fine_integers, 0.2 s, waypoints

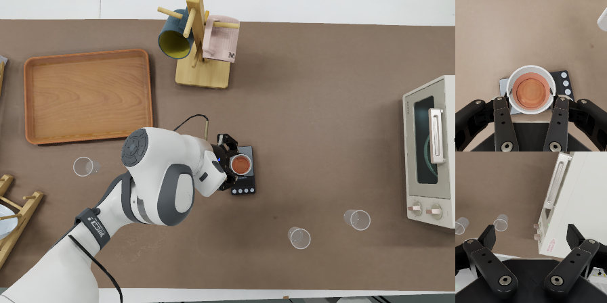R 502 -452 373, -8 -5 -100, 22 -98 3, 87. L 469 -51 80, -5 -56 -82, -100 7 1, 50. Camera 434 -16 865, 9 0 -100, 0 -100 0
50216,-45186,37268,30817,3392,-1364,8727,46931,-5081,8032,18023,-19280,5438,5019

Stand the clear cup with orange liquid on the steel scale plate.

50215,-45188,37268,30817,3392,-1364,8728,48299,-5653,7227,18022,-19276,5683,5119
